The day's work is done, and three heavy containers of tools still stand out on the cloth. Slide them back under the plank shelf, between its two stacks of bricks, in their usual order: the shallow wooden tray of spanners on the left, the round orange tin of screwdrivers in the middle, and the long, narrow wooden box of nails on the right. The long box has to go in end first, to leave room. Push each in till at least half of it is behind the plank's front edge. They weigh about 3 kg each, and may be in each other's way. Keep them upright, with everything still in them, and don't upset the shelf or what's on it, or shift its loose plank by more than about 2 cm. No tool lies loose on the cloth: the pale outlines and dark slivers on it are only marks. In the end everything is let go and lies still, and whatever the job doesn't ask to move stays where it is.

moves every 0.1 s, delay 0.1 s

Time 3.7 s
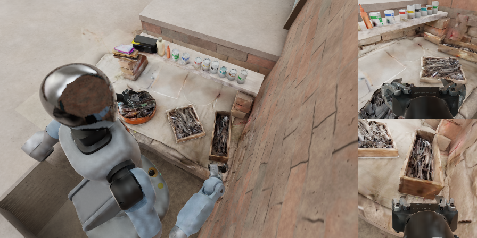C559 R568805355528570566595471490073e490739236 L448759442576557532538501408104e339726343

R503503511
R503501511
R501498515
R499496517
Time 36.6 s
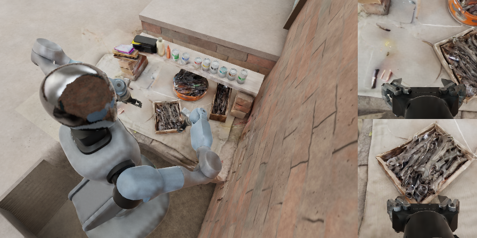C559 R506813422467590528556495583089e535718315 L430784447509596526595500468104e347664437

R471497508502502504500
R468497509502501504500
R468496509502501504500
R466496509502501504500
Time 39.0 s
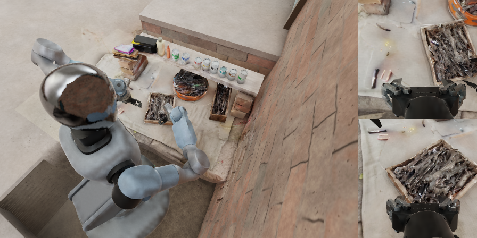C559 R476812438463583542570496571090e524728321 L430784447509596526595500468104e347664437

R488498504
R489497502
R490498502
R490499502
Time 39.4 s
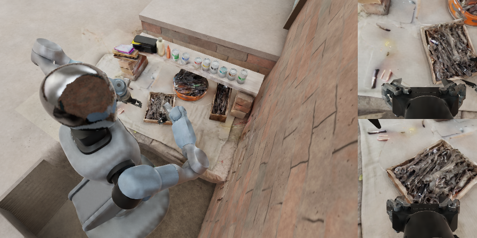C559 R475812439463583542571496571090e523728322 L430784447509596526595500468104e347664437

R500500500500500500500
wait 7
R500498499
R501496498
R504490495
R506486493
R512483493501500501500
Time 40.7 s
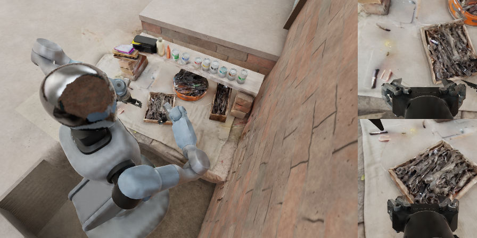C559 R475810438463583541570496571087e525727320 L430784447509596526595500468104e347664437

R514482492502500502500e517488488
R521489493503500503500e517489485
R524497494504500503500
R523508494504501504500
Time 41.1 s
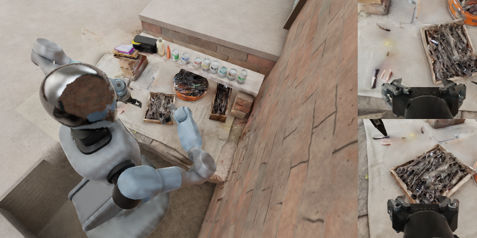C559 R480804435460581544570496571087e530724316 L430784447509596526595500468104e347664437

R522515496504501504500
R516521497503501504500
R513521498502501503500
R507515498
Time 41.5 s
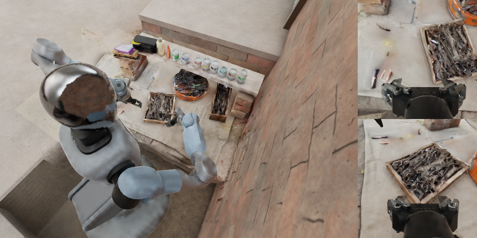C559 R488809434456575549571495571087e530726311 L430784447509596526595500468104e347664437

R503512501501500502500
R499511503
R500513501
R499509502
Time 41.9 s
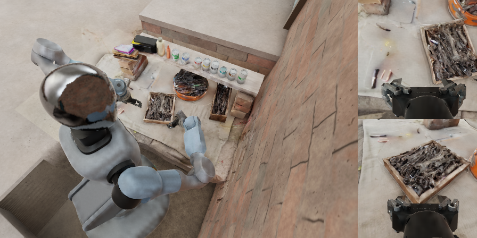C559 R489814435454573550571496571087e529727312 L430784447509596526595500468104e347664437

R497506503
R497505503
R498505502
R498504503
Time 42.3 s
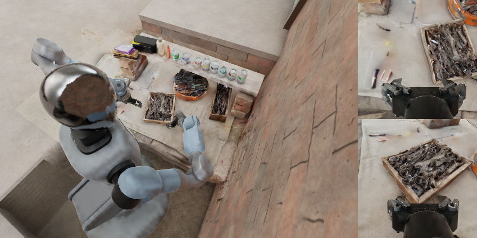C559 R488816436454573550571496571087e527728313 L430784447509596526595500468104e347664437

R497503503
R497502502
R499502500
R501502499
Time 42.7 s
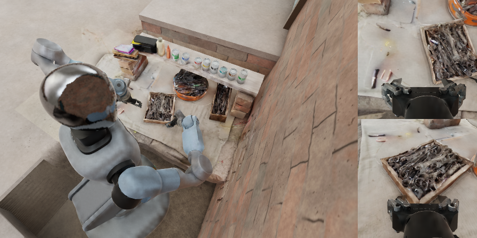C559 R486816437454573550571496571087e526729315 L430784447509596526595500468104e347664437

R501502499
R501502499
hold
hold
hold
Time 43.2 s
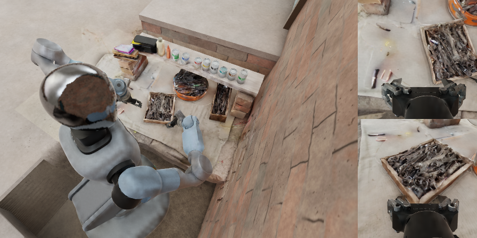C559 R487817437454573550571496571087e526729315 L430784447509596526595500468104e347664437

hold
R500499501
R499498502
R495498504501501501500
R492498506
R488499507501502501500
R484498509
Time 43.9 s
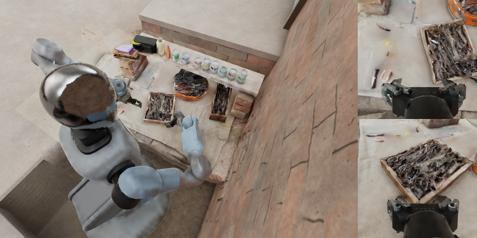C559 R486817438455573551572496570088e526729315 L430784447509596526595500468104e347664437

R481497510502501501500
R479495510502501502500
R477495509502501503500
R476495509503501503500
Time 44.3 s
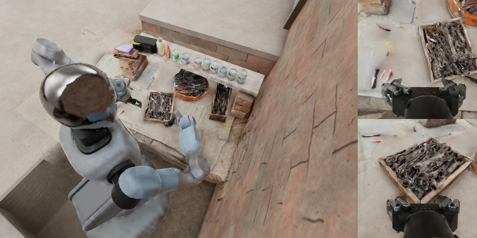C559 R484818440457573553575495566090e524731315 L430784447509596526595500468104e347664437

R474496509503501503500
R474494507503501503500
R474494507503501504500
R473495507503501504500
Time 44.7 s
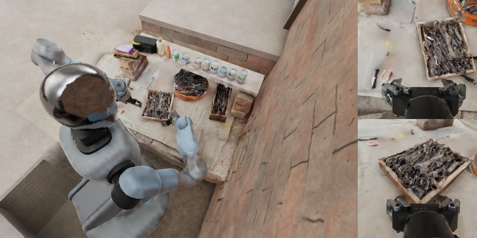C559 R480818443459571557577495563090e521733315 L430784447509596526595500468104e347664437

R473496507502501503500
R472495507502501503500
R473495506502501503500
R473495506502501503500
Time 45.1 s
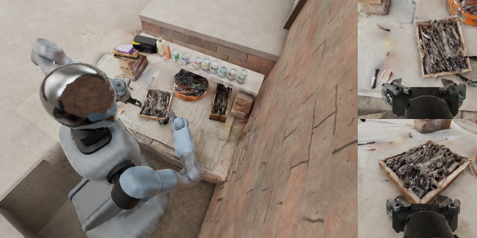C559 R476819445460570559580495560090e519736315 L430784447509596526595500468104e347664437

R469496509503502503500e489507504
R468496508502502503500e489507504
R466494508502502503500
R462494511502503503500e485510505
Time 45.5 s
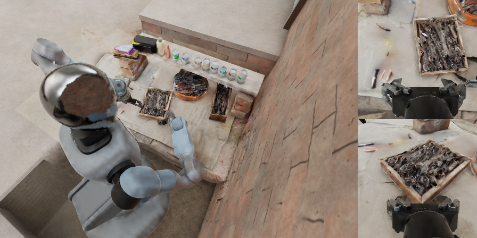C559 R475818445462569562582495557088e518737314 L430784447509596526595500468104e347664437

R457496509502501503500
R465496508501501503500e487506507
R463496509501501503500
R465497509501501503500e488505509
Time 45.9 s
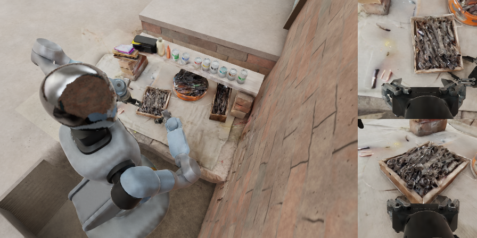C559 R469818448465568564585494553089e514739315 L430784447509596526595500468104e347664437

R464498509501501503500e487504510
R472499505501500503500
R478498503
R478498503500500502500
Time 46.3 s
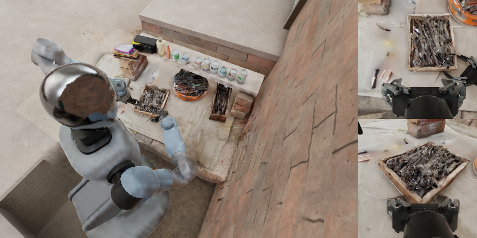C559 R464819452467567566587494549089e510741317 L430784447509596526595500468104e347664437

R475499506e491501509
R474500507500500502500
R480501504
R482501502
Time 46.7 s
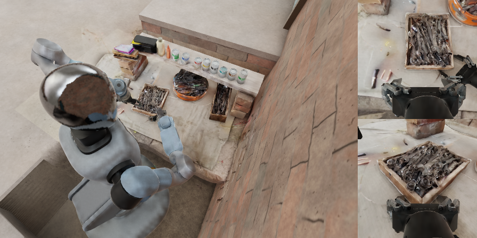C559 R460819454469567567588495547089e508741319 L430784447509596526595500468104e347664437

R484501501500499501500
R485500500
R484501500e499499503
R485504502e497501502
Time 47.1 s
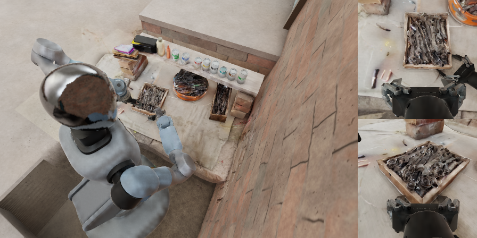C559 R459819455469567567589495545089e508740321 L430784447509596526595500468104e347664437

R486504502e492506498
R500500500500500500500
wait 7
R501498497
R502495495
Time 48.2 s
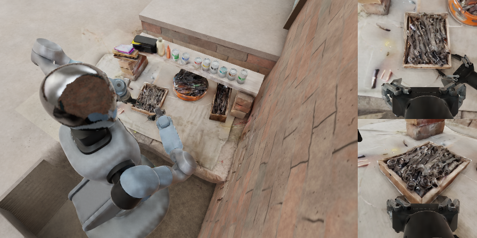C559 R459819455469567568589495546089e510739322 L430784447509596526595500468104e347664437

R508488491
R514482488
R523477487 L501503500
R525474487 L502506500
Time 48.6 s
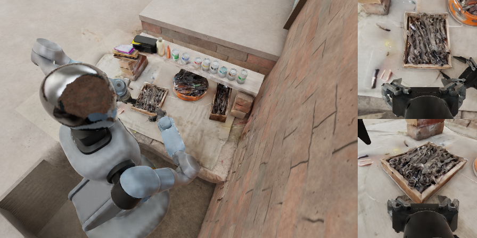C559 R462815450469567567589495546087e514738317 L430784446509596526595500468104e347665437

R521477491 L500506500
R521478491 L502512500499500501500
R524477489 L504518500
R528478490e523483487 L504519500
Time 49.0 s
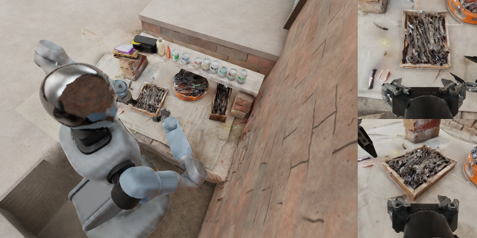C559 R470807445469567567589495546087e522734311 L432787446509596525595500468104e348668438

R527477491e523481488 L503521500499500502500
R527477490 L504525500498500502500
R527480491 L503524500
R528479491 L501523501498500501500
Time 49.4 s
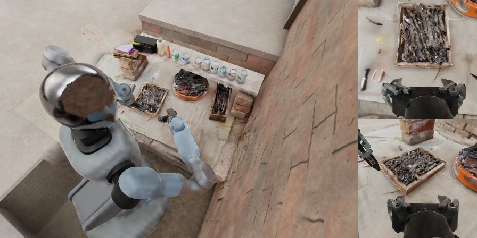C559 R481800440469567567589495546087e530728305 L434796445508597524594501467104e351677440

R529478490 L501523500
R529480491 L501521501
R527481491 L500520500499499501500
R525483490e515482487 L500518501
